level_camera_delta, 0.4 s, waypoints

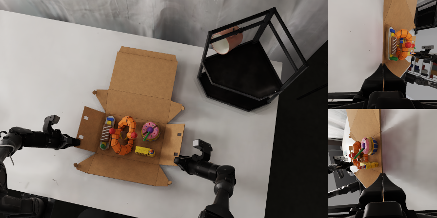R 50 1208 148, -68 67 31, 67 74 -12, 3. L -334 1210 218, 74 67 5, 67 -73 -12, 3. Camera 1272, 0 96 28, 100 0 0

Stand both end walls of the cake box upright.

R476479505493501464497 L525477495506500535497
